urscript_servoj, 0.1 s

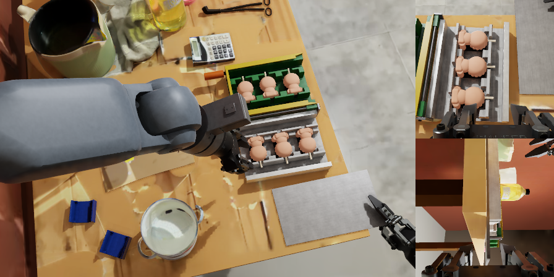R joints -103 23 17 95 -54 13 56, 340 -292 1, 79 61 -1, 0 0 100, 33. L joints 104 70 -66 -113 -109 22 14, 404 -29 110, 10 -41 -91, -97 -23 0, 42. Camera 158 -8 868, 35 8 -93, 3 -100 -7
servoj([-1.7979, 0.4086, 0.3045, 1.6618, -0.9512, 0.2311, 0.9691]) # right
rq_move(172) # right
servoj([1.8172, 1.2300, -1.1605, -1.9712, -1.8989, 0.3887, 0.2408]) # left
rq_move(150) # left

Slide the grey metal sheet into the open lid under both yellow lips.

servoj([-1.8132, 0.4027, 0.3108, 1.6695, -0.9464, 0.2277, 0.9713]) # right
rq_move(175) # right
servoj([1.8614, 1.2349, -1.1421, -1.8708, -1.8597, 0.3780, 0.2997]) # left
rq_move(147) # left
